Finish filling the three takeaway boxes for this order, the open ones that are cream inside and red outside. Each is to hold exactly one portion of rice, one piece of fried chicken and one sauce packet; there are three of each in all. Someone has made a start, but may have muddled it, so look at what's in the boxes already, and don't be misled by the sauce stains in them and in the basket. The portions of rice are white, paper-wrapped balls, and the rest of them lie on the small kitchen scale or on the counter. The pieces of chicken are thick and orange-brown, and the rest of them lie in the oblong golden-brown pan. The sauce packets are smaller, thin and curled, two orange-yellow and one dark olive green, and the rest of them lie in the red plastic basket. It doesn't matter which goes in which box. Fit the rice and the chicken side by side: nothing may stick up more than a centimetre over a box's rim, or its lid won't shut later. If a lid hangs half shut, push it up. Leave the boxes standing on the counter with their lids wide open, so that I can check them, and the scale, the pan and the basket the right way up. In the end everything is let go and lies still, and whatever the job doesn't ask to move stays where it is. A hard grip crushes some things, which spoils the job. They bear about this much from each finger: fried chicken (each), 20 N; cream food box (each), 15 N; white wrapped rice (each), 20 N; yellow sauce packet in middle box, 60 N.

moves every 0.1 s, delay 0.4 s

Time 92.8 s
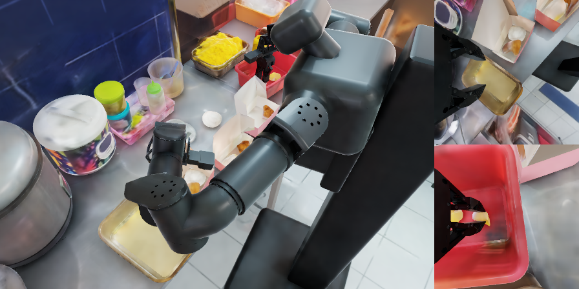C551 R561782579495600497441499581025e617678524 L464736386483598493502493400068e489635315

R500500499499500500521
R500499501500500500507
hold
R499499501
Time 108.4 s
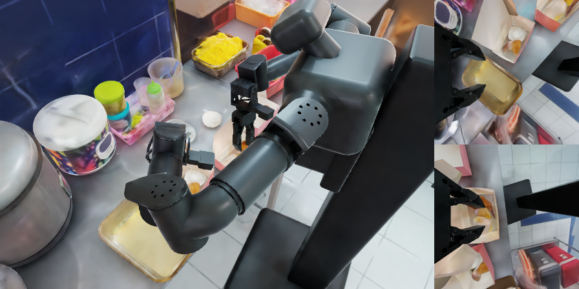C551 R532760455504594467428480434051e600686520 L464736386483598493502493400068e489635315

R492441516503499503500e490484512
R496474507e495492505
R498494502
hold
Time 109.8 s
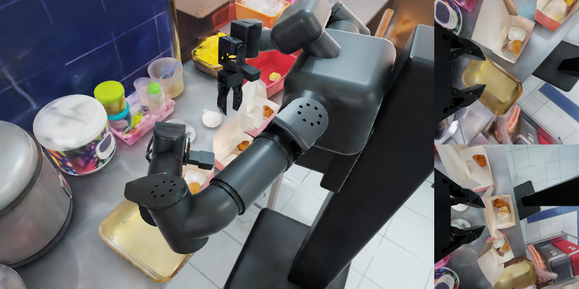C551 R513730474497597476419484444051e591679526 L464736386483598493502493400068e489635315

R483550557514511498500e484504492
R490542550513508498500e486504493
R495531539511506498500e489503494
R498518523506503499500e493501496
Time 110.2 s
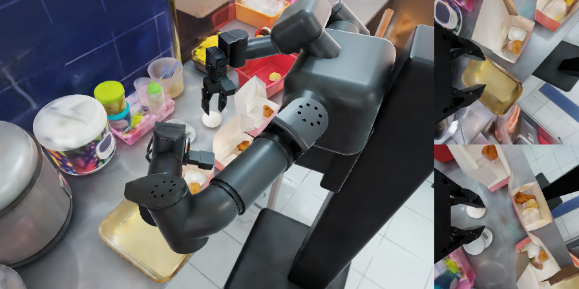C551 R499753498495600497409494460051e584681523 L464736386483598493502493400068e489635315

R498507508e497500499
R499502502
hold
hold
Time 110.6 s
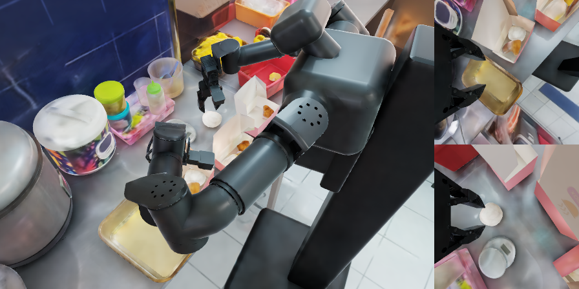C551 R496766514497599512405501468051e580682521 L464736386483598493502493400068e489635315

hold
R502506498500499500540
R503512498499499500540
R505514497499499500540
R506515498499499500524
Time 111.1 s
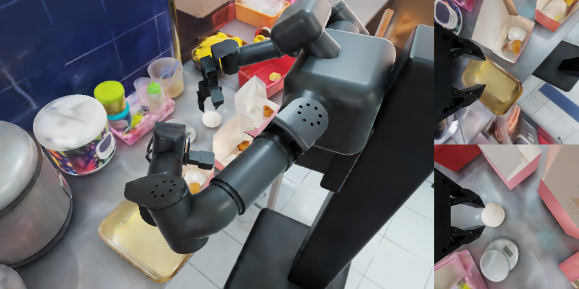C551 R496766515497599512405501468051e580682520 L464736386483598493502493400068e489635315

R506516497499499500512
R507516499499499499505
R505510498
R503509499
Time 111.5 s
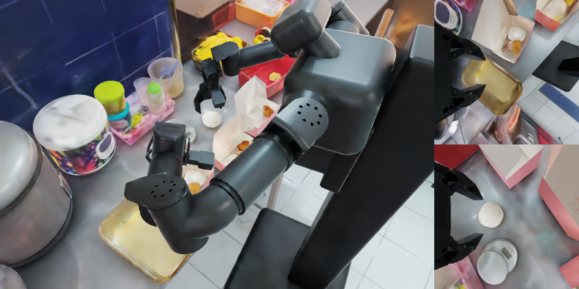C551 R497771514496599511406500467098e580683520 L464736386483598493502493400068e489635315

R502511498
R503513498
R503512498
R502510499
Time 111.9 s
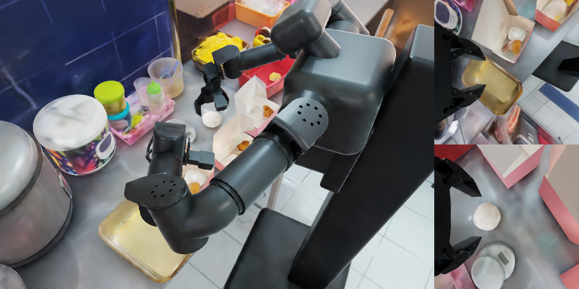C551 R498775514496599510406500466103e580684519 L464736386483598493502493400068e489635315

R502509499
R502509499
R502508498
R502507499
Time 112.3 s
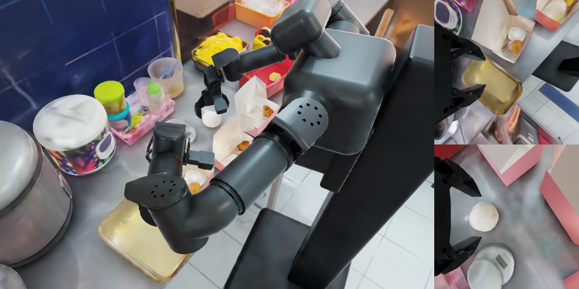C551 R499779514496599510406500466103e580685518 L464736386483598493502493400068e489635315

R501507499
R501506499
R501505499
R501505499
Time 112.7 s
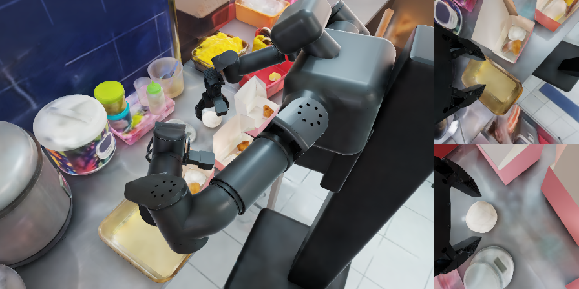C551 R499782514496599510406500466103e579685517 L464736386483598493502493400068e489635315

R501505499
R501505499
R501505499
R501505499
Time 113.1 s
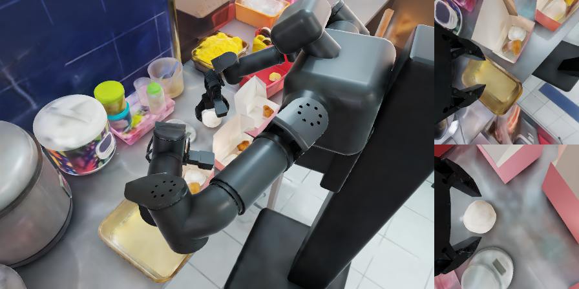C551 R499783514497599510406500466103e579686517 L464736386483598493502493400068e489635315

R501505499
R501505499
R501505499
R501505499
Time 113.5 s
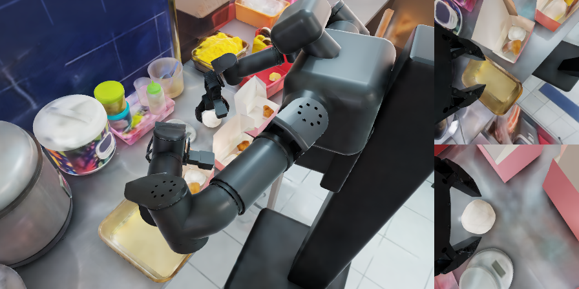C551 R499785514497599510406500466103e578686516 L464736386483598493502493400068e489635315

R501504499
R501502499
hold
hold
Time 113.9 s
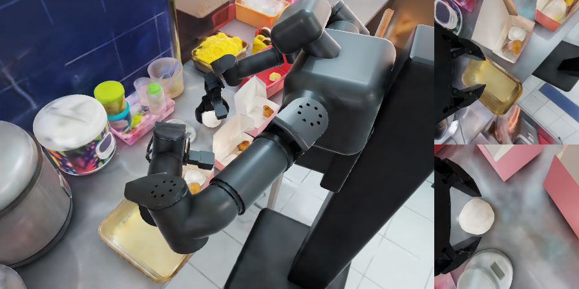C551 R499787514497599510406500466103e578686516 L464736386483598493502493400068e489635315

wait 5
R500500500500499500495
R500500500500499500495
R500500501500500500495
R500500501500500501490
R500500501500500501490
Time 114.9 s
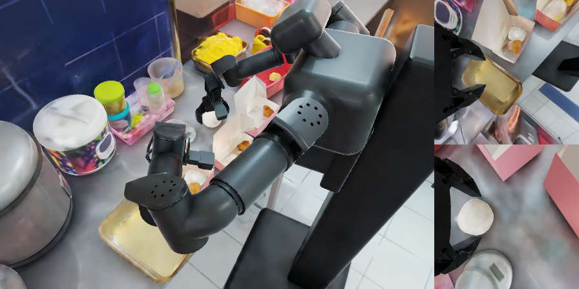C551 R499787513497599510406500465102e578687515 L464736386483598493502493400068e489635315

R501500501500500500490
R501500500500500500490
R500500500500500500490
R500501500500500500490
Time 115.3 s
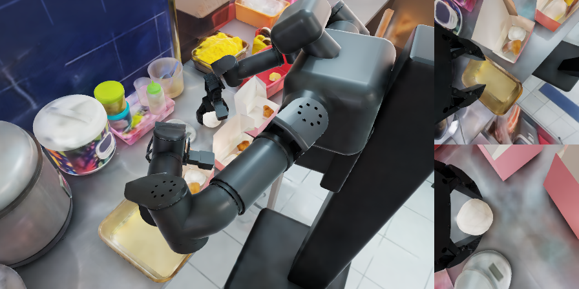C551 R499787513496599510406500465093e578687516 L464736386483598493502493400068e489635315

R501501500500500500490
R501501500500500500490
R500501500500500500495
R500501500500500500495
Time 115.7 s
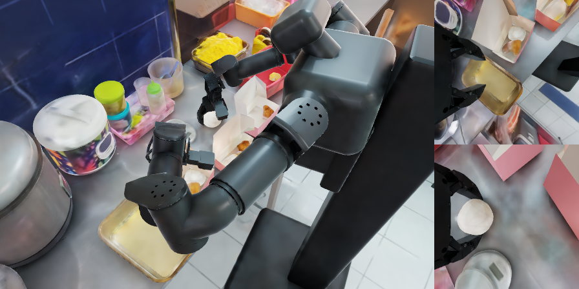C551 R499787513496599510406500465088e578687516 L464736386483598493502493400068e489635315

R500495501500500500495
R500489501500500500505
R499484501
R497483500
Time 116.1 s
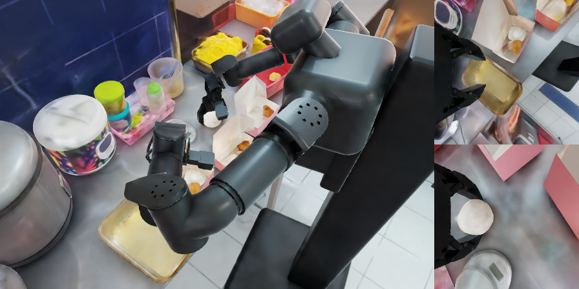C551 R499787513496599510406500465088e578686516 L464736386483598493502493400068e489635315

R497483500
R497488501
R495489504
R493487506
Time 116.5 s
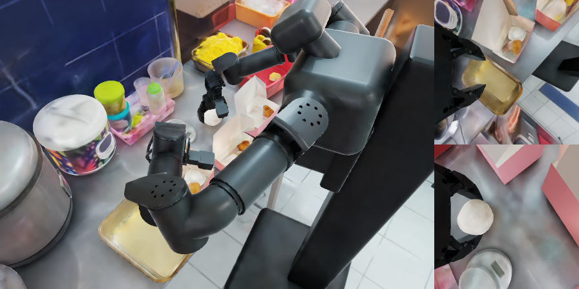C551 R500783514497599510406501465088e579686517 L464736386483598493502493400068e489635315

R491484507
R491484507
R491485507
R491485507
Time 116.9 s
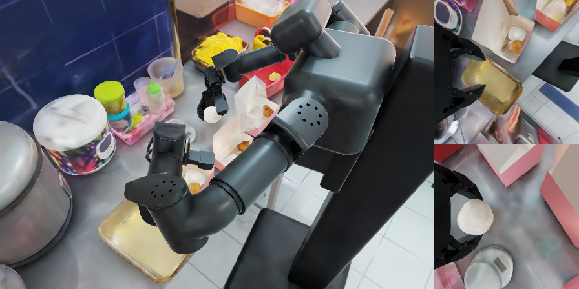C551 R499779514497599510406501465088e580684519 L464736386483598493502493400068e489635315

R491485508
R493488506
R496493504
R498497502
